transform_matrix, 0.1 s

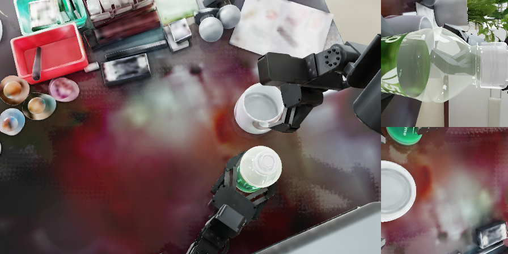R 319 -169 104, 13 48 -87, 97 -26 0, 106. L 205 -111 81, 57 -81 -17, -82 -57 0, 63. Camera 160 47 874, 20 -7 -98, -35 -94 0
right matrix: 0.229 0.965 0.127 0.319 0.838 -0.262 0.480 -0.169 0.496 -0.003 -0.868 0.104; gripper: 0.106
left matrix: 0.092 -0.819 0.567 0.205 -0.137 -0.574 -0.807 -0.111 0.986 -0.003 -0.165 0.081; gripper: 0.063

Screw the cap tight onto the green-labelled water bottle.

right matrix: 0.253 0.952 0.173 0.300 0.788 -0.306 0.534 -0.177 0.561 0.001 -0.828 0.154; gripper: 0.102
left matrix: 0.092 -0.820 0.566 0.205 -0.138 -0.573 -0.808 -0.111 0.986 -0.004 -0.165 0.081; gripper: 0.022
